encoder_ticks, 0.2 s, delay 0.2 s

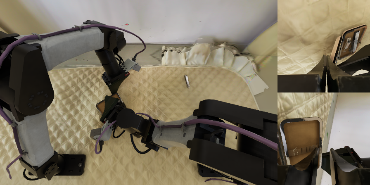R joints 69 119 45 57 10 -81, 235 134 63, 49 83 -27, 24 17 96, 20. L joints -27 127 99 -75 21 31, 282 114 44, -35 -23 -91, -75 -51 42, 0. Camera 57 -3 547, 41 2 -91, 0 -100 -2
2837,3399,2564,2698,2161,1132,20,1738,3493,3179,1191,2293,2404,0

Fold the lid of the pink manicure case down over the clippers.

2840,3384,2534,2685,2161,1142,42,1738,3493,3180,1191,2292,2404,0
